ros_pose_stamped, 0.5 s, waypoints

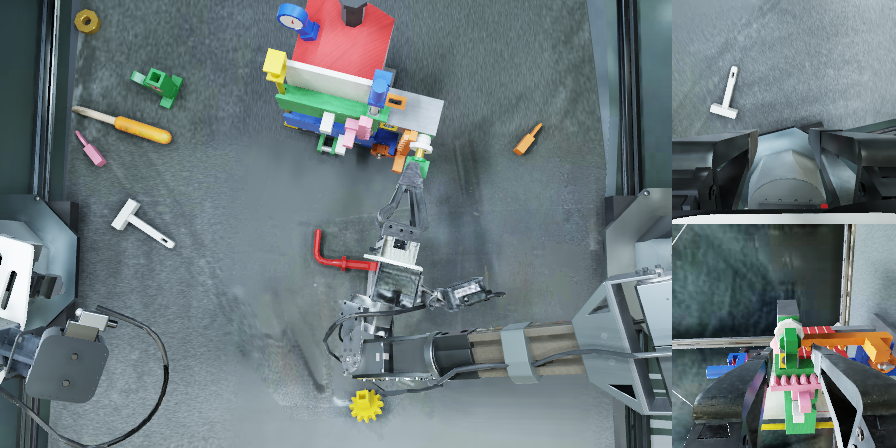R 102 -85 158, 96 -27 1, 1 -1 -100, 29. L -44 294 220, 0 -1 -100, -96 28 0, 37. Camera 2 -2 719, 8 1 -100, -1 -100 -1
right_pose: {position: {x: 0.1021, y: -0.0850, z: 0.1584}, orientation: {x: -0.426, y: 0.560, z: -0.567, w: 0.428}}
right_gripper: {position: 0.0288}
left_pose: {position: {x: -0.0441, y: 0.2942, z: 0.2198}, orientation: {x: 0.602, y: -0.799, z: 0.003, w: 0.005}}
left_gripper: {position: 0.0373}

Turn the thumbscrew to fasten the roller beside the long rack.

right_pose: {position: {x: 0.1022, y: -0.0866, z: 0.1608}, orientation: {x: -0.424, y: 0.562, z: -0.563, w: 0.432}}
right_gripper: {position: 0.0298}
left_pose: {position: {x: -0.0440, y: 0.2940, z: 0.2200}, orientation: {x: 0.603, y: -0.798, z: 0.002, w: 0.004}}
left_gripper: {position: 0.0375}
